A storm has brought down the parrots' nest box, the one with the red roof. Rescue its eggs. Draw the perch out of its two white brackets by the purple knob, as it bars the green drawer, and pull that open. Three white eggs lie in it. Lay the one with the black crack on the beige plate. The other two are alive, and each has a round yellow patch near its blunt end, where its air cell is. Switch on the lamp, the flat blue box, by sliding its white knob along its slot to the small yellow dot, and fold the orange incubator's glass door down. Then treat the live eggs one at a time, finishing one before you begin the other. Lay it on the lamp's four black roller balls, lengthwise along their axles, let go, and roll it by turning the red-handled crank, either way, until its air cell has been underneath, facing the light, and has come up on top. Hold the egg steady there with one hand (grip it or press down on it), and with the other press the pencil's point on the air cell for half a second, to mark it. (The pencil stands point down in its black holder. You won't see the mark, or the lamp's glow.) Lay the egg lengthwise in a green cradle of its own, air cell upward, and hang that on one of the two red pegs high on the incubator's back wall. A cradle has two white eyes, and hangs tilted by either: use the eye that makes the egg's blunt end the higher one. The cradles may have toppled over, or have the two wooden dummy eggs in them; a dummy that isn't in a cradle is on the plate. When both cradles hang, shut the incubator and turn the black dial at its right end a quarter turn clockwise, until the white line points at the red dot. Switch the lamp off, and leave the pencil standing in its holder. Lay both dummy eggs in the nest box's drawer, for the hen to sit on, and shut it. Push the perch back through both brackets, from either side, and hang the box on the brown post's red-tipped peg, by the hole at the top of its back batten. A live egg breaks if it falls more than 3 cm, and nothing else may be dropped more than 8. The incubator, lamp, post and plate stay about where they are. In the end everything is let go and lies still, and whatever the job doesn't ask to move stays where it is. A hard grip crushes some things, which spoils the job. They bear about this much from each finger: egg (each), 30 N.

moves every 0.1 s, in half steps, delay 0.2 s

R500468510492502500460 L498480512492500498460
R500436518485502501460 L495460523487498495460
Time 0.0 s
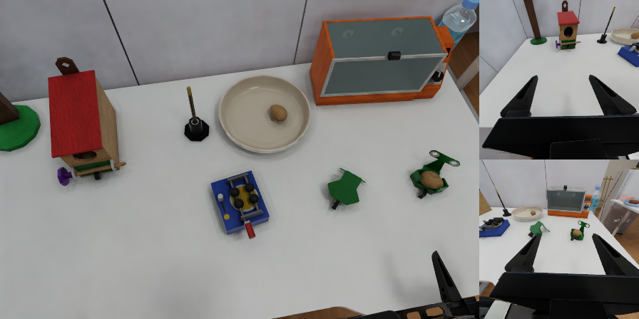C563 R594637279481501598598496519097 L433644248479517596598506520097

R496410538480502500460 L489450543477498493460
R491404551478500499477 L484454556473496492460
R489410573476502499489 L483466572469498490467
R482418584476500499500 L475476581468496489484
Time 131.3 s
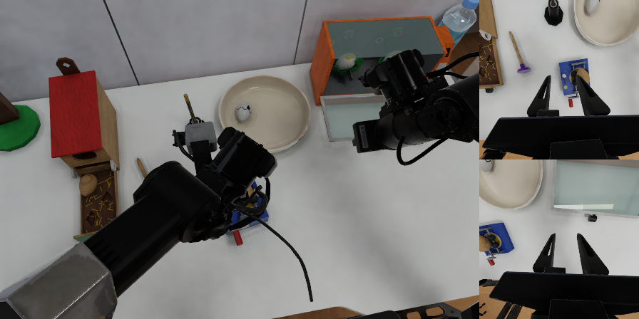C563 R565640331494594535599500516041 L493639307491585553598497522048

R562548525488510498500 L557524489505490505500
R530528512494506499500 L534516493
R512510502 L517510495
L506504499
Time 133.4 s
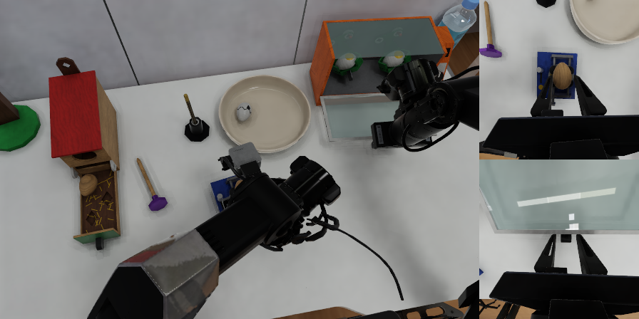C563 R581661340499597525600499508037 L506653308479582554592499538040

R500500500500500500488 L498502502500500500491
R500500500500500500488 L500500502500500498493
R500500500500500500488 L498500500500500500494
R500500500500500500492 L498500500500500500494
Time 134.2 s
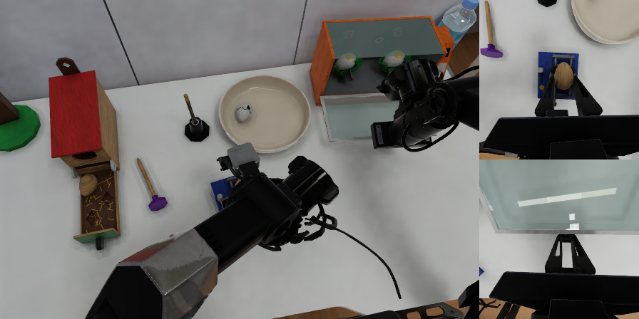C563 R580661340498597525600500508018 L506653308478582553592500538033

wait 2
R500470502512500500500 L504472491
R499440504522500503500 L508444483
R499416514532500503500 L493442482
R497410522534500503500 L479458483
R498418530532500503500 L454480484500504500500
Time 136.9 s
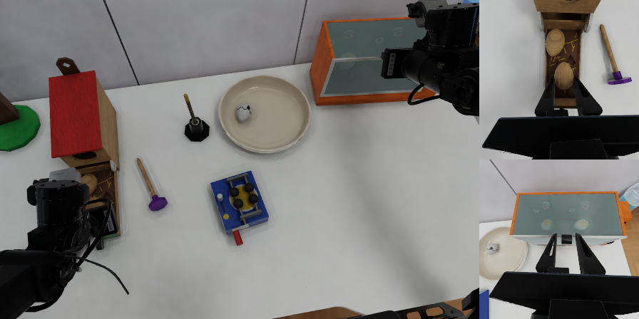C563 R578625371494559581600500508036 L433661300485581556597500526033

L500504498500502500511
L500504498500500500506
hold
hold
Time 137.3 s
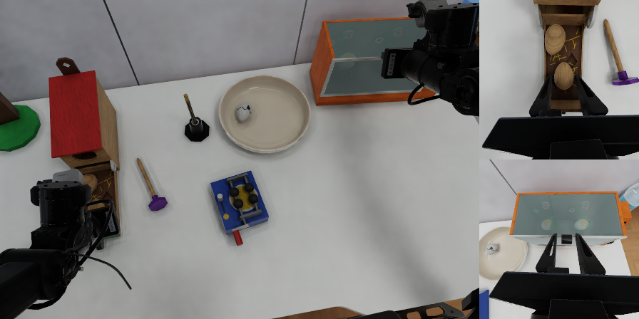C563 R578625371494559581600500508036 L433663300485582556597501525044

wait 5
R501484476 L504466491
R502466449 L506432481
R529470439506490489500 L512416462514502501494
R551490441509482477500 L519422441526502503494
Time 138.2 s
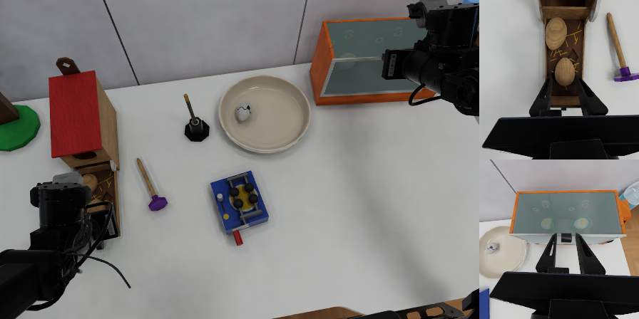C563 R578624369494559580600500507036 L433661297485584553597501525044

R585534465507478465500 L521466421525502505488
R601560486509474457500 L521502421525504505488
R607578508509476457500 L514536452518504504488
R605582518509478457500 L506554483510504502488
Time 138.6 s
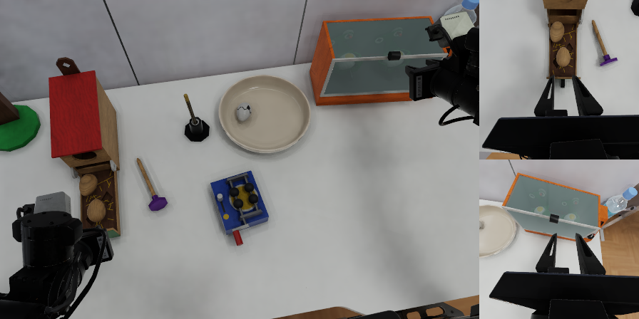C563 R588623361492554584595478523036 L436652286483575564597501525032

R593580532506480462500 L498542512502502500488
R582580539505484468500 L493528523496500501489
R561560541504488478500 L490510537498498500491
R544548536501494486500 L489504543500500500494
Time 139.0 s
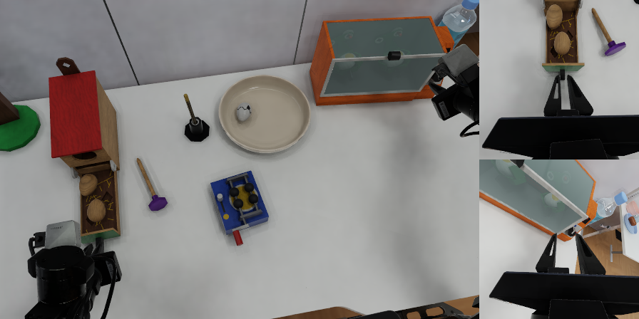C563 R606637366493550586577448537036 L437659284483570569597500523014

R523524519502498492500 L487502554500500500495
R509502508 L483502562
R502494500 L482502566
R502496500 L482502566
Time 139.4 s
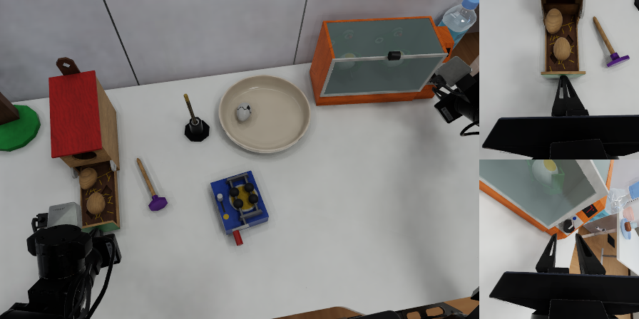C563 R613646371493551586570442540036 L435660292484571569597500523000

L482502566
L482502566500498500504
L483504564
L483504564
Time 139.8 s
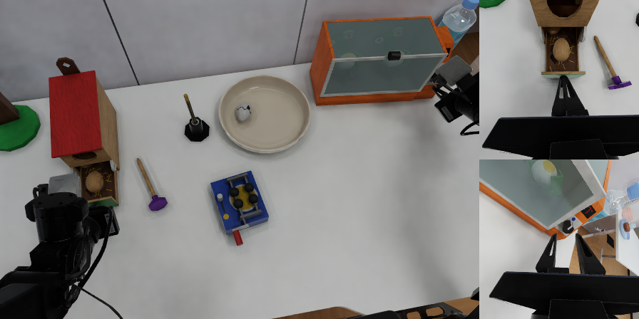C563 R613646371493551586570441540036 L433659304484570569597500523000

L483504564
L482504566
L485504550
L489504532
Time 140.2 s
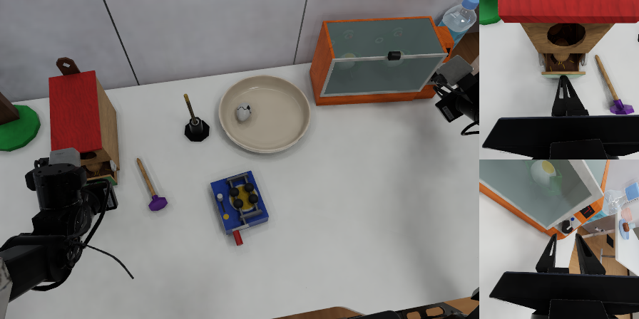C563 R613646371493550586570441540036 L429659317483570569597500523000

L493502523
L493500523
L495500515
L496500507
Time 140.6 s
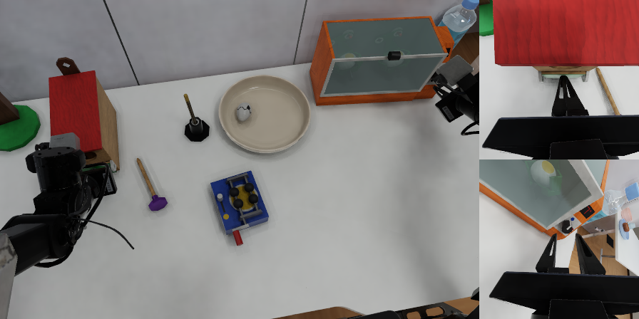C563 R613646371493550586570441540036 L428659322483570569597500524000

L497498504
L499498504
L497498504
hold
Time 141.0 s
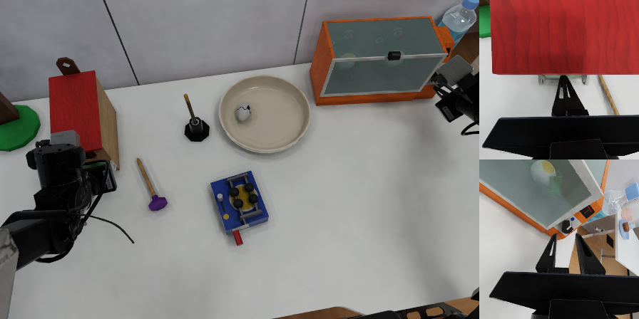C563 R613646371493550586570441540036 L428660323483570569597500524000

hold
hold
hold
hold
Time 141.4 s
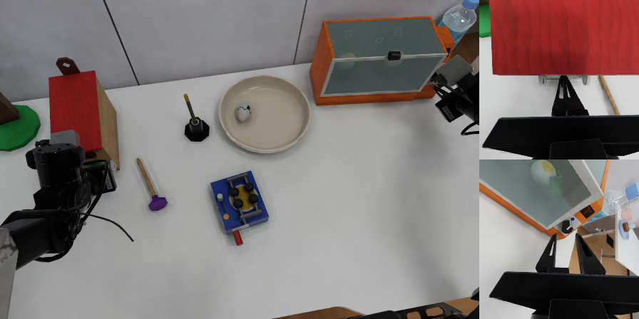C563 R613646371493550586570441540036 L428660323483571569597500524000

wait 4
R499508514 L508484473500500502490
R496516530 L516466444
R494522540 L516446450523500505540
R494528540 L512434470549502510540
R490518527 L508440481557502512540
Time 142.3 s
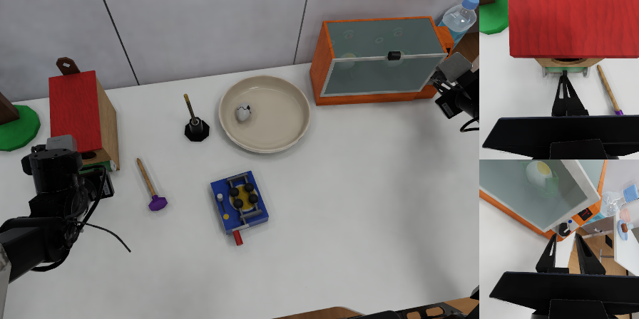C563 R614646375494549587570440539036 L428656318482569570597501524005

R494508511 L508450483555502511540
R493504503500500500477 L507466485543502511540
R493500503500500500477 L507482487533502509537
R494500501500500500487 L506500491516502503521
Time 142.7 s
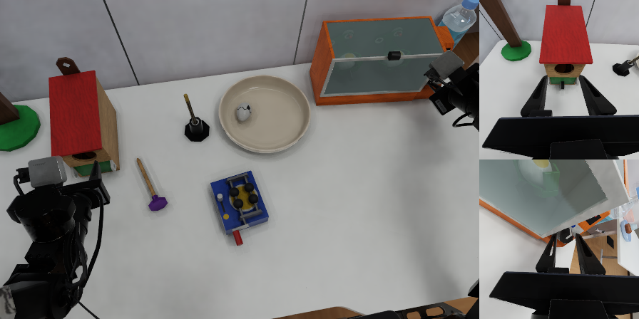C563 R614650379494550586570441539031 L428642316477534591597499524068

R495498503500500500491 L506516493500502500507
R495498503500500500491 L505512495
R496498501500500500491 L505508495
R496498501 L505504495
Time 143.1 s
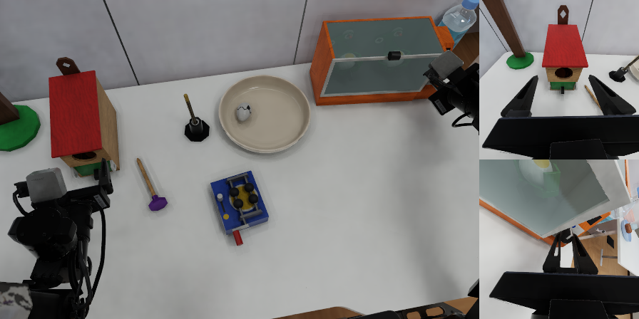C563 R613650379494551586571441539022 L429641315477523595597499524096

R496498501 L505506495
R496500501 L505502497
R496498501
hold
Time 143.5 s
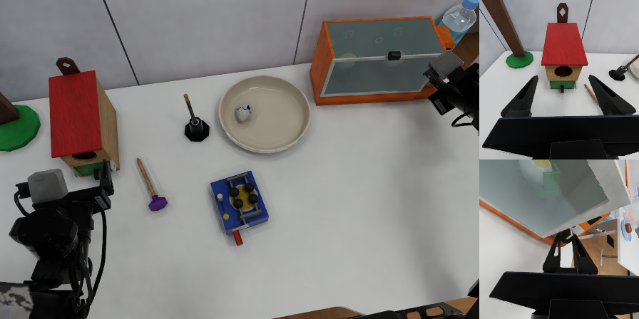C563 R613650379494551586571441539022 L429641315477523595597499524096

hold
hold
R498500502499512524490 L496510520502500502500
R498502500496526548490 L493520542505502503500
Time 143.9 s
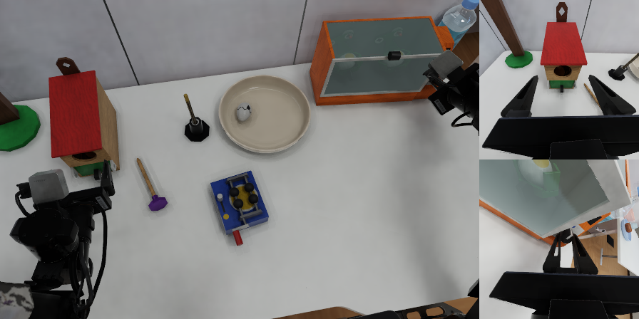C563 R613650379495551586571441539022 L429641315478523595597499523096

R498500500496534560490 L489530553504502503500
R498498500497536565490 L486532558502500502500
R498498502496538567490 L482526558
R500500502496538567490 L482522558502498500500
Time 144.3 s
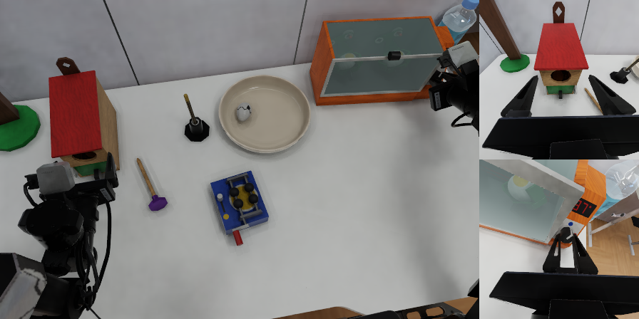C563 R613650378494551586594473522022 L429644321479520596598500522096

R500498500496538567490 L482518556
R500498500496538567490 L485518552502500500500
R502498500497536563490 L489512532
R502498500496534558490 L491508512
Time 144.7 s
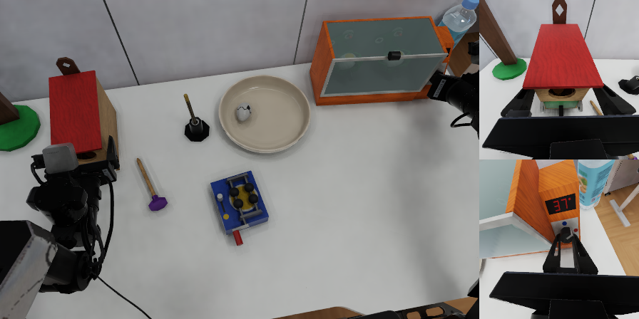C563 R613650378494551586597524493022 L427646332479517596598500522096

R504498501496528548490 L493504503500498500460
R504498501498524538490 L495498503500498500460
R504498501500512520490 L497498504500500500467
L497496504502500500467
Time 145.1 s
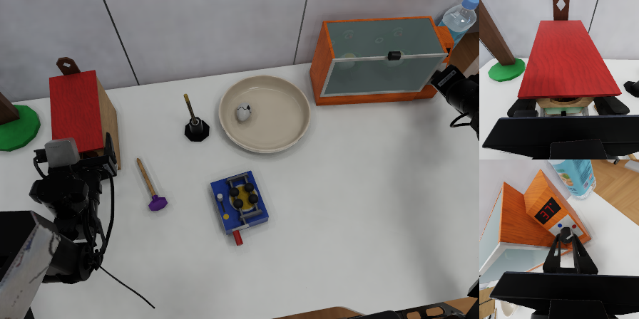C563 R613650378494551586575559471022 L426648334478518596597500522085

R504500501 L498496502502500500467
R504498501
R504498501
R504498501
R504498501
R504498501
R504498501
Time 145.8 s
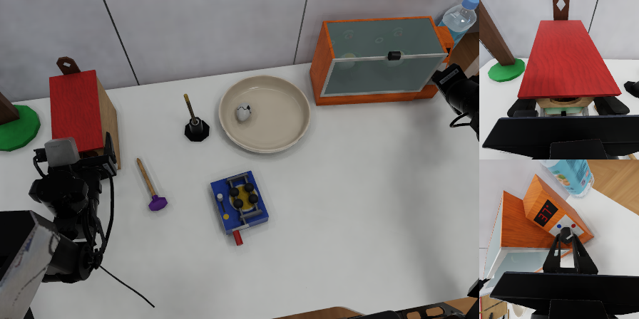C563 R613650379494551586571563468022 L426648335478518596598500522085

hold
hold
R502500498500502500514
R502500500500502500509
R502504498
